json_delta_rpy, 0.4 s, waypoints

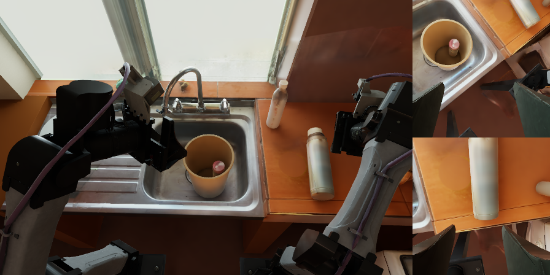R 272 -371 304, 56 -12 -82, -17 -99 2, 56. L 203 70 421, 58 -63 -51, -60 -76 25, 84. Camera -81 -29 872, 55 4 -83, 4 -100 -2

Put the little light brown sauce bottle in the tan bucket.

{"right": {"position": {"x": -14.9, "y": -160.4, "z": -33.5}, "rotation": {"roll": -0.5, "pitch": -9.7, "yaw": -8.9}, "grip": 0.65}, "left": {"rotation": {"roll": 0.0, "pitch": 0.0, "yaw": -0.1}, "grip": 0.97}}
